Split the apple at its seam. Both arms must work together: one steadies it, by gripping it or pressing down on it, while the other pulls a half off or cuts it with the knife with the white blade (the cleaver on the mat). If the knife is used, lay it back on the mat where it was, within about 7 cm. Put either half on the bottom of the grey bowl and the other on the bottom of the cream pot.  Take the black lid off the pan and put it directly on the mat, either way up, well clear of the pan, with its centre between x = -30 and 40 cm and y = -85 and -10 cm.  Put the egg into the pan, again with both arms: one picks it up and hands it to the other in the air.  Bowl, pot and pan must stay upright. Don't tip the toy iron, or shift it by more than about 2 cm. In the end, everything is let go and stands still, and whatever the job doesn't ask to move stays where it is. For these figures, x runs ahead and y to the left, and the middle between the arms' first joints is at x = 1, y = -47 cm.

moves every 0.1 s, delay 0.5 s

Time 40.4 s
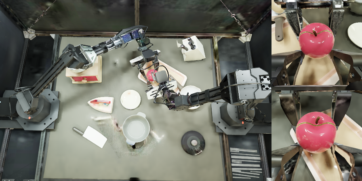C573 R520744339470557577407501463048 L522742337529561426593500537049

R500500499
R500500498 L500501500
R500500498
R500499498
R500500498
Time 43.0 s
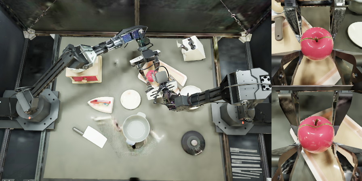C573 R520744338470557577407502463053 L522742337529561426593500537054

R500499501500500500506
hold
hold
hold
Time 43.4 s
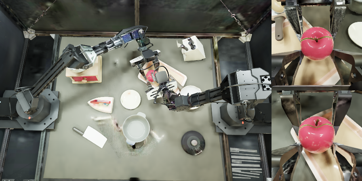C573 R520743338470557577407501463051 L522742337530561426593500537051

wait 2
R500501500 L500501500
R500503500 L500502500
R500503499500500500514 L500503500500500500514
R500505499 L500504500500501500505
R501505498 L500504501
R503505497 L500502503
R504505495 L499497505
R505505492 L499496507
R506504491 L499494507
R507502491 L498492509
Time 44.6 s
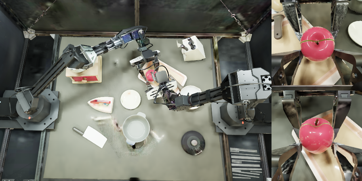C573 R520743338469557577407501462053 L521744337529561426593501537054

R506502493 L498492508
R506502495 L500492507
R505504496 L501493505
R505504497 L501493504
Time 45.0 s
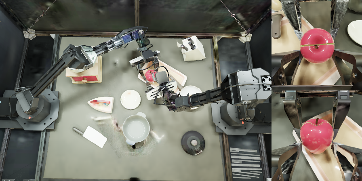C573 R520742337469556577407500462053 L521744337528561426593501536054

R505505497 L501495504
R505505497 L501496504
R503504498 L501495504
R502503499 L501495504
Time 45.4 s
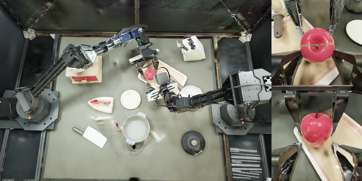C573 R520742336469556577407500463053 L520743338528561425593501536054

R501503499 L500497503
R501503499 L500498502
R501502500
hold
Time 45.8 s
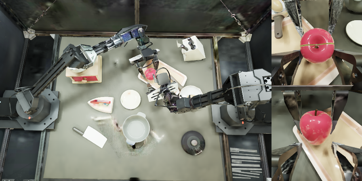C573 R521742336470557577407500463053 L520742338528561426593500536054

hold
hold
hold
hold
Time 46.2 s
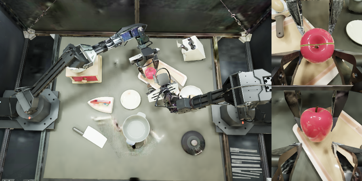C573 R521742335470557576407501463053 L520742339529561426593500536054

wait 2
L501498500
hold
R500497501
R500494502499499500500
R498491505
R496486508
R496487511 L500499500500500500495
R494488510 L500500500500500500495
R492490508500501503500 L500499500500500500494
R493491505500501503500 L500500500500500500495
R493492503
